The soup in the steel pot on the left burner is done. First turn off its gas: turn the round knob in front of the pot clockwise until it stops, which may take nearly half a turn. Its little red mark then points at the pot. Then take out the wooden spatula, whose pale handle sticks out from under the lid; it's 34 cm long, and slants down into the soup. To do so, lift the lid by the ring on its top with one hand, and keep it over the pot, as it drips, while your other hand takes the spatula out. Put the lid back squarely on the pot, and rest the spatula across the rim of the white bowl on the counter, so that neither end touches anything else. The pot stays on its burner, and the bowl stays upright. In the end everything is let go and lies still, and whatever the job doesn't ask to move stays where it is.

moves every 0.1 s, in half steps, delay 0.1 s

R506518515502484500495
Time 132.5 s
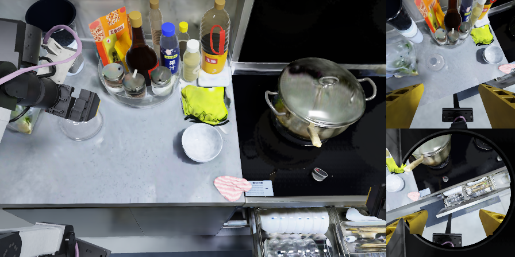C562 R611643288514587547596500471095 L444643344517587546595499467095

R510538529502466502495
R515560544504452501492
R515570556505444503494
R510572563509440503492
R508568566512438502494
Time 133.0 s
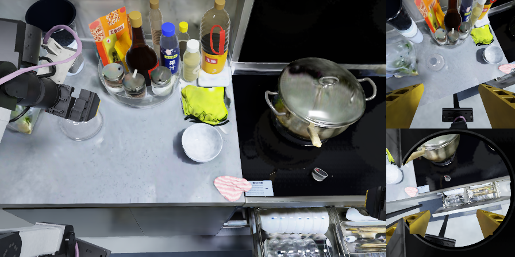C562 R614654295502588548600502493083 L444643344517587546595499467095

R504548550512450500500
R504546550512452500495
R502552550512452502495
R501552544509458503500
R498564543507458505494
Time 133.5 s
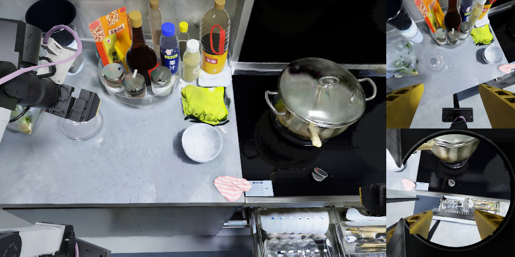C562 R617664303490586550598501519076 L444643344517587546595499467095

R497564545509454505494
R496554539509460505500
R494562541507456507494
R492564542507454507495
R491554536507460507500
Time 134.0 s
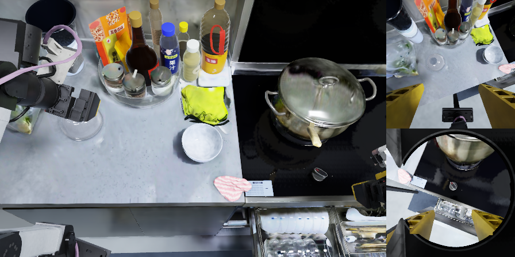C562 R618678311477585547591502541067 L444643344517587546595499467095

R490552542509456505494
R487546547513452504494
R488532540513460504500
R479540536509458507495
R472536531507458507495
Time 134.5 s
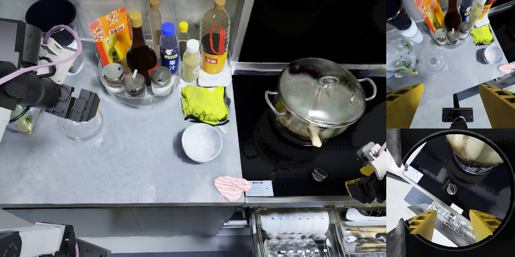C562 R620691319466584541578501563058 L444643344517587546595499467095

R473534532507458509500
R472524516503470510500
R469518509502476512494
R466512505500480512494
R467514509500480512500
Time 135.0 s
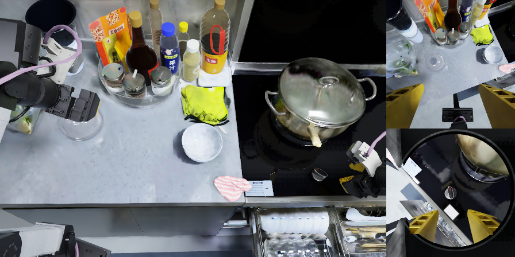C562 R619697324460584538566497575052 L444643344517587546595499467095

R467518507498482512500
R468516505498486512500
R470512503498486512500
R470510504498488512500
R470512504498488512500
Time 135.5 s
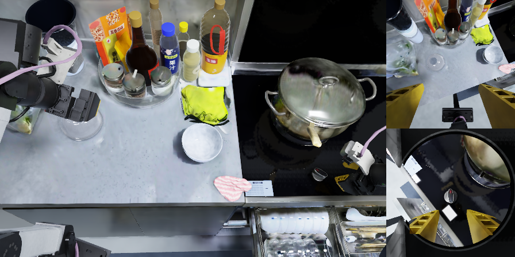C562 R618701326457583535560496580051 L444643344517587546595499467095

R472510500496490513500
R473506498496492513500
R477500497496494513500
R477498495496496513500
R477498493496496513500
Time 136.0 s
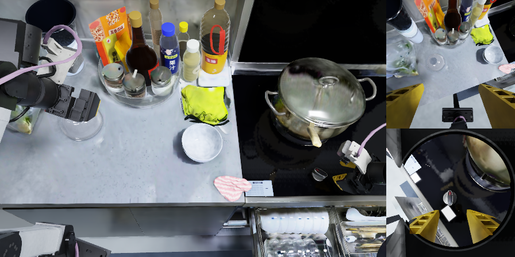C562 R617702327456583534557496582051 L444643344517587546595499467095

R474500492494498513500
R479500493496498511500
R485500496497498509500
R491498497
R498498498
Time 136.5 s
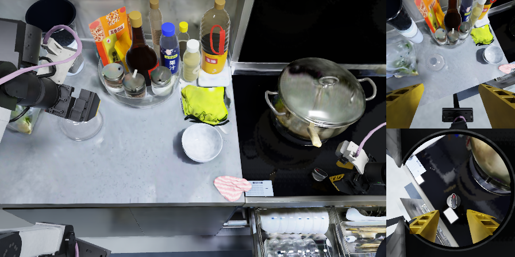C562 R614702327452581532555500583051 L444643344517587546595499467095

hold
hold
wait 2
R495520509500500498494
R490538514500500498494
R485550519500500498494
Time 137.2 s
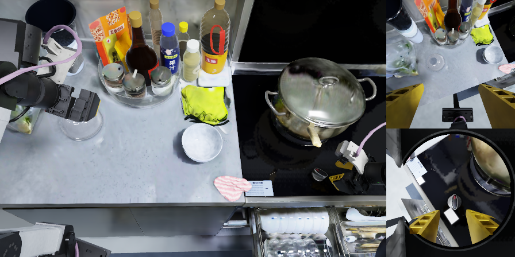C562 R614702327451581532555500584047 L444643344517587546595499467095

R484556515
R489552510496504499494
R495542509498504498495
R497536507
R497534505
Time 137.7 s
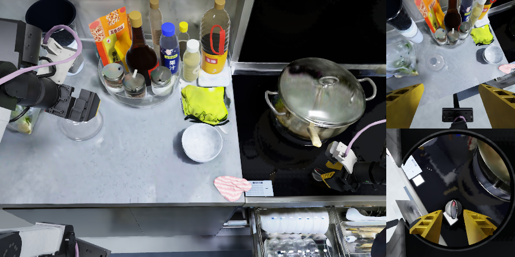C562 R611709330451581532554500584039 L444643344517587546595499467095

R496534503
R496530501
R498530500
R498532498
R497528496496504499494
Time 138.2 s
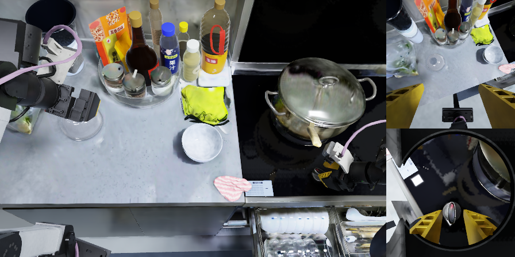C562 R610712331451581533554499584039 L444643344517587546595499467095

R497524494496504499494
R497520494496504499488
R499516496496502499488
R499514496496502499488
R499514496496502499488
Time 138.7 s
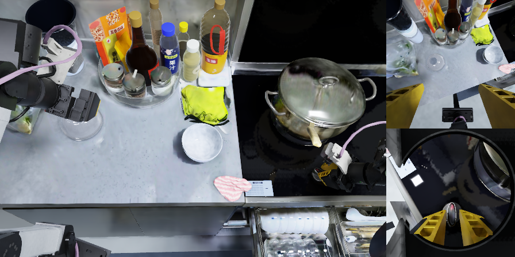C562 R610713331451581533555499584022 L444643344517587546595499467095

R499514496496502499489
R502512498498502498492
R502510498498502498493
R502512498498502498495
R502512498498502498504
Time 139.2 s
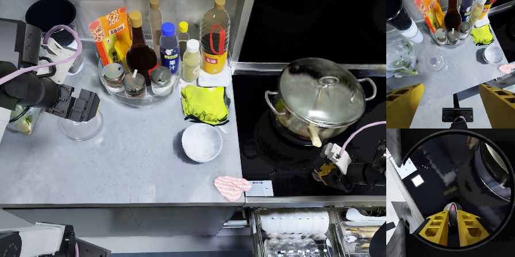C562 R610714331451581532555500584015 L444643344517587546595499467095

R502510498
R502510498
R502510498
R502512498
R502512498
R502512498
R502512498
R502510498
R502512500498518498500
R504512499498534498500
R504512499498548498500
R504510501497552496500
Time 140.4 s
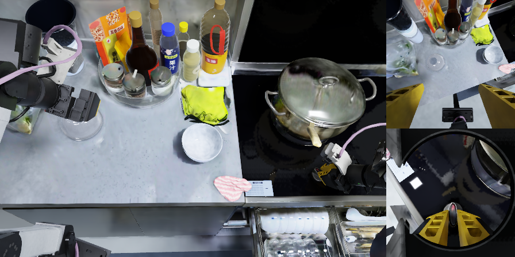C562 R610714331454580537563500578015 L444643344517587546595499467095

R506510501495554497500
R506510501495556497500
R506510501495556497500
R506510501493558497500
R508510501493558497500
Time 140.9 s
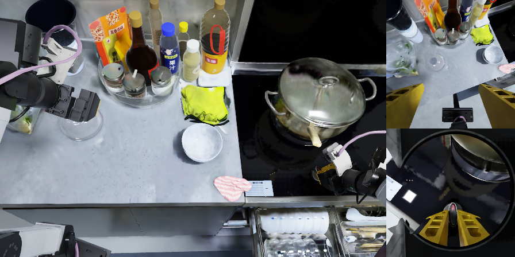C562 R610714331468580551584499554015 L444643344517587546595499467095

R508510501494560499500
R508510501494562499500
R508510499494564499500
R508510499494564499500
R510510499496564499500
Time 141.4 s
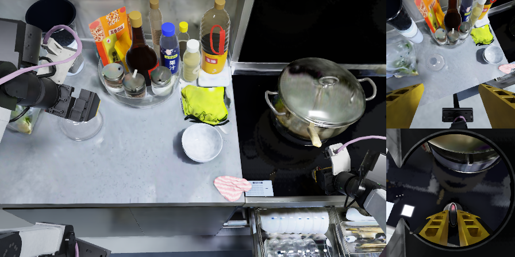C562 R610714331487581558597500523015 L444643344517587546595499467095

R510510499496564499500
R510510499498564500500
R510510499498548498500
R510510499498534500500
R508510497498524502500
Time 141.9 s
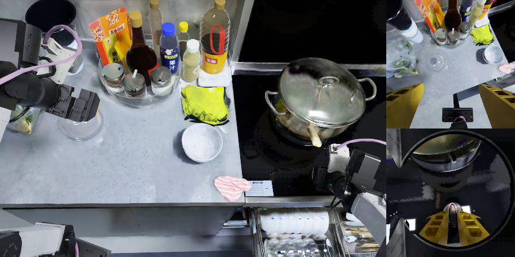C562 R610714331504581558600498495015 L444643344517587546595499467095

R506510499500520502500
R506510499500520502500
R506510499500520502500
R506510499501518504500
R506510497501518504500
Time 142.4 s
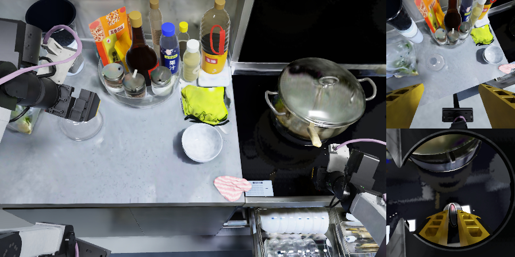C562 R610714331506582558600498493015 L444643344517587546595499467095

R506504497501516504531 L528506500506502501500
R506500499501514504531 L559514499512506502500
R506492501500506500519 L581518498518508501500
R511484504 L557506501520500499500
R518462501503500495511 L552498508526494496495
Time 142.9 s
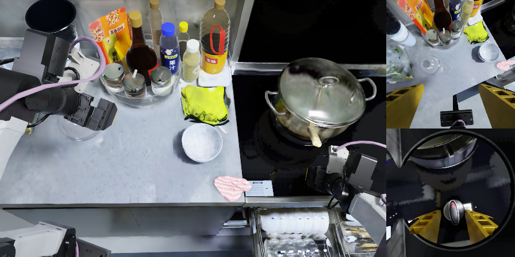C562 R610715329506583555599501489044 L455647342520586546591501459095

R528440496505502495511 L558498511528494496495
R538418494509500495506 L574506507530498496500
R537412504513500492500 L554500510525496494500
R538398512521500491505 L550498513527492492500
R533398515523498490505 L558496511531492489500
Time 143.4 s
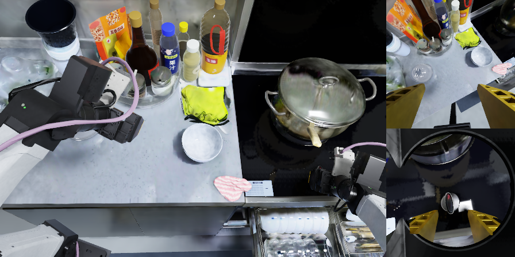C562 R612712326505585553599502488056 L468651341522581555589505456090

R534394511525496492500 L576500505532496487500
R532404513523498492500 L556494508526494488500
R532400522527498490506 L554490512528490486494
R527398528527496490506 L560492509530490485494
R527388532529496490500 L575502503532494485500
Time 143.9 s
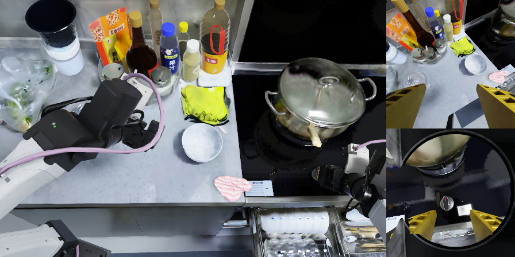C562 R615702326505581558599503489063 L481654340527572564589508454086

R527398530527498490500 L557496505526494488500
R525396533529498490506 L556492510528492486500
R522396535529498490506 L564494507530490485500
R523388543531498489500 L577506498530492485500
R522396537529500490500 L559504501525492488500
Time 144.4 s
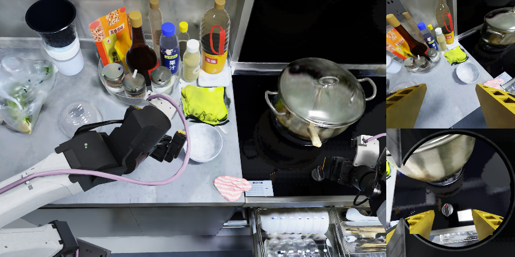C562 R616692330504576565600503490070 L496657337532561573587510453085

R518396542529500490505 L557500503524490486495
R513398545529500492505 L561494501528490484495
R512390555533500491500 L574500493530492483500
R513404545529500492500 L558502495524494486500
R506412550529500492506 L556498496524492484500
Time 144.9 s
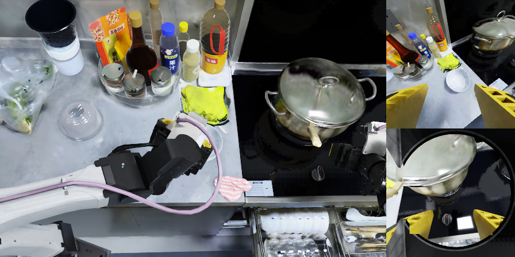C562 R618681336506569573600502491074 L510661334536549579587513452080

R499416557529500494506 L560494493526492482500
R496408569531500493500 L573498487530492483500
R503418560529500492500 L557502487523494488500
R501422561529500492505 L553500490523492488494
R499426563529502492505 L557494489524492486494
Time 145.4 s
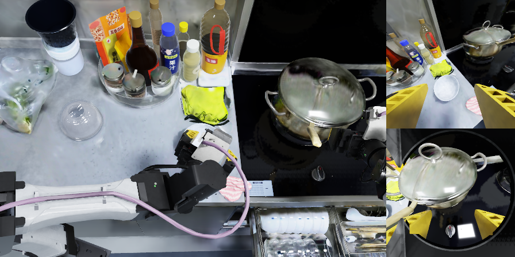C562 R616673344505562579600502493080 L524665330539537584587514453079

R495420574533502491500 L570498483528492486500
R499424563531502491500 L556496483523494488500
R499426561531504491506 L558486485522492485500
R497426563533506491506 L563474486523492480500
R489424574535506491500 L578478480525492478500
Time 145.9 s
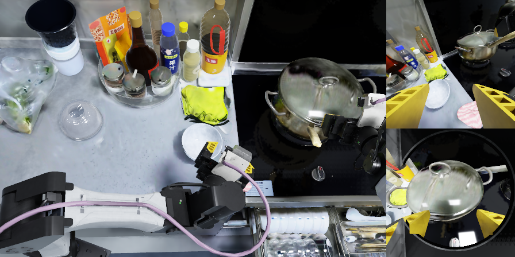C562 R612669353503555583600502495088 L536669326540526588588517455075

R493428562531504491500 L560484483520494483500
R491430560531506491506 L558484483520494483494
R489432560531506491506 L563476486519492481494
R478434568531506491500 L580480480521494481500
R486438557527506492500 L560486481516496485500
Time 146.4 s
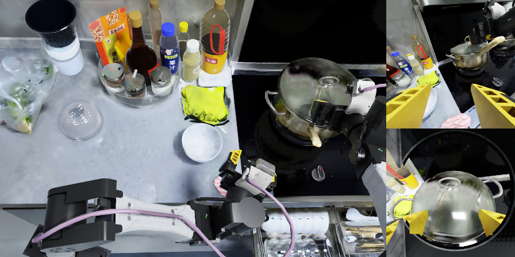C562 R606667363502548588600502496094 L550671322541512590589515458069

R502440538525508492500 L558488483516494485500
R517438522521510493500 L563484486518492483500
R523438517521510493500 L575484487519494481500
R522440515519508495500 L575492487520494483494
R520440515519506495500 L565490490520494483494
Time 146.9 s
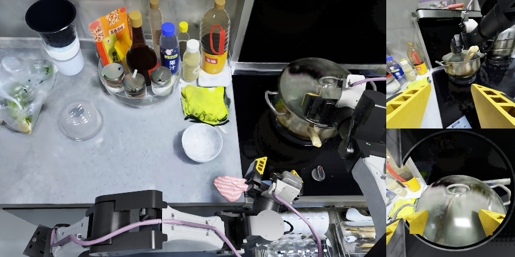C562 R602666367503545589600501496094 L565672319540499592591512460068

R516448514517506495500 L556482496519494481500
R509464509514504496500 L540480496516496483500
R507482503506502497500 L529478502514496486500
R504492499 L525478504514496486500
R500496498 L523482507514498488500
